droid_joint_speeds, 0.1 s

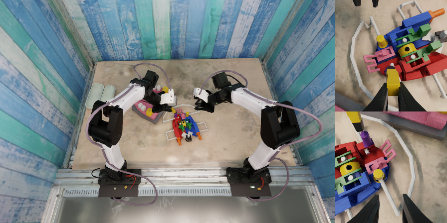R joints 21 98 65 -32 -33 -51, 331 -80 101, 14 64 -76, 98 -19 2, 24. L joints -23 103 76 -48 39 70, 306 60 116, -6 -65 -76, -99 12 -2, 12. Camera -176 59 924, 50 1 -86, -1 -100 -2

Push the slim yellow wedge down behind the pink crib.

[0.01, 0.20, 0.05, 0.18, -0.06, 0.03, 0.74, 0.00, 0.01, 0.01, -0.01, 0.00, 0.01, 1.00]
